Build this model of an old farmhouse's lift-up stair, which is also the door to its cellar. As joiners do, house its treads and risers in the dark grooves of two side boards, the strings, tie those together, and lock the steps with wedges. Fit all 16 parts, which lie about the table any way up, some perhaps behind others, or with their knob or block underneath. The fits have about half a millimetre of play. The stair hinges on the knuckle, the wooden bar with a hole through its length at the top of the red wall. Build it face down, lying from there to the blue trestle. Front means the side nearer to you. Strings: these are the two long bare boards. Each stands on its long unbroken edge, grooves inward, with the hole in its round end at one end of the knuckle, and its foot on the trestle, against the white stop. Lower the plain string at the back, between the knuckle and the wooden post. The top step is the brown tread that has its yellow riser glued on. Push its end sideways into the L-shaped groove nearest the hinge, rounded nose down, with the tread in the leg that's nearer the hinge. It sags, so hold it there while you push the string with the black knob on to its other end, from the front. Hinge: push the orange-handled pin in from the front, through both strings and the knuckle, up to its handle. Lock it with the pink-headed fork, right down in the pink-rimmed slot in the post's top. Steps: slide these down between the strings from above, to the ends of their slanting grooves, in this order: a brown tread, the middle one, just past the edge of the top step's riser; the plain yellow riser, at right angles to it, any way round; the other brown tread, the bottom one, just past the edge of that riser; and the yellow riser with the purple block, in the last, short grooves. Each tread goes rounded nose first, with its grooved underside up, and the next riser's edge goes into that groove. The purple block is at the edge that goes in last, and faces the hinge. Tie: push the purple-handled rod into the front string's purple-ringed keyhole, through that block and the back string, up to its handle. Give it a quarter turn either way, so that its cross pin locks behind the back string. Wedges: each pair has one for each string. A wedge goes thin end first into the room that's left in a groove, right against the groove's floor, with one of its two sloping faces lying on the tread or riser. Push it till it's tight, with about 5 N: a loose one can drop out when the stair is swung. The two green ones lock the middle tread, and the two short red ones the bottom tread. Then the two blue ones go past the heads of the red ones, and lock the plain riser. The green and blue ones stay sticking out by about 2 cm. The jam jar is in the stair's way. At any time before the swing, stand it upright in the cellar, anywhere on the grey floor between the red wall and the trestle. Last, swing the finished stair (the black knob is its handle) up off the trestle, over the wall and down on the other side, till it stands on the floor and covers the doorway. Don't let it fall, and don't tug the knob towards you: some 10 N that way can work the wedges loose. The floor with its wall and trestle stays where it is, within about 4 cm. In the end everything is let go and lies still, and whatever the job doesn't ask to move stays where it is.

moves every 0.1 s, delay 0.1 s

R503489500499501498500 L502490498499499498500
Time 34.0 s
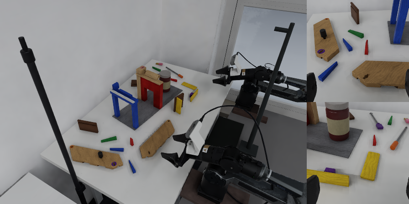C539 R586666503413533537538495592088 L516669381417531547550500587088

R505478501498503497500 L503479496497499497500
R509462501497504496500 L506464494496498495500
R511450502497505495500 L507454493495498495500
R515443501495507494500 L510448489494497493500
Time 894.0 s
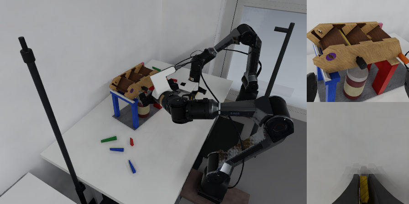C539 R556693487501600499414501552006 L501628418463527589587478544088

R499486500
R500491500
R499493500
R499493500
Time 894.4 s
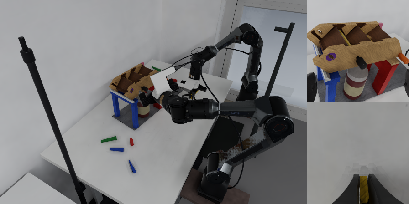C539 R556691487501600499414502551006 L501628418463527589587478544088

R499493500
R499493500
R499493500
R499493500
R499494500
R499496500
hold
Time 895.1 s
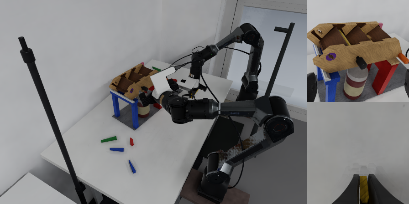C539 R556689487501600499414501552006 L501628418463527589587478544088

hold
hold
hold
R495496504503500504495 L503498503502500495462
R490492508505500507495 L506497506503501491462
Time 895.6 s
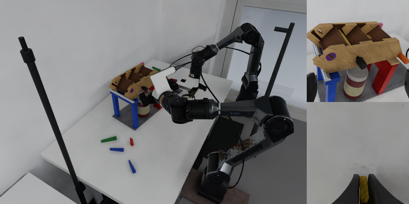C539 R556689487500600499415501552006 L501628418463527589587478544081

R482486511508499513495 L510495509505501486475
R478482513510498516495 L512493511505501484494
R473477513511498520495 L514491512506502481500
R472474512511497521495 L515490513506502480500
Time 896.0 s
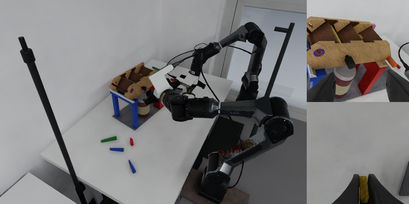C539 R550683492487599509416484552006 L505627422468528590582460541050

R471471510510496522495 L516489513506501479500
R470468508509495524495 L517490513505501478500
R470465505508495525495 L516490511504501478500
R470462502508494525495 L516490511504500478500
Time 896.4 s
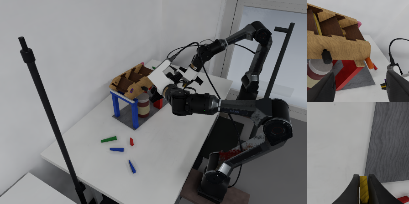C539 R543674495466592518421461547006 L511623426477529593569438537050

R470459498507493526495 L516490510504500478500
R469457494506492526495 L517490510503500479500
R470456489504490527495 L516489510503500479500
R471455484503488527495 L516489509502499479500
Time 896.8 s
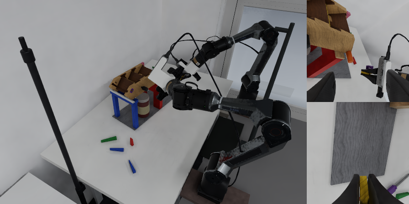C539 R537663496445581522430441540006 L518620430485531594551421534050

R472455477501486527495 L516489509502499479500
R473455472500485527495 L516489508501499478500
R474456466498484526495 L516489508501498479500
R476457462497482525495 L516489507501498479500
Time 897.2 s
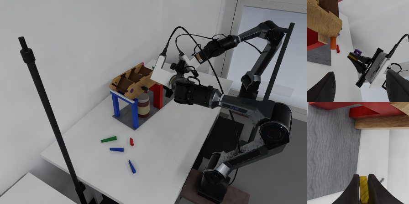C539 R532653492428568517440428534006 L523617432492532594531411533050

R479458458495481525495 L515489507501498479500
R481458455494480525495 L515488506500497479500
R485460451492479524495 L516487506500497479500
R489460448491478523495 L515488505499497479500
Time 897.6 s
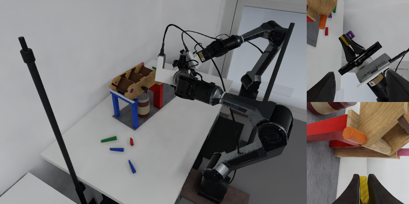C539 R527644481414551501452417528006 L531614435501533594504406533050

R494459447490477522495 L514487504499496480500
R497458446490476521495 L513487504499496481500
R503459444489475520495 L509490505500497486500
R508460443489475520495 L505492506500497491500
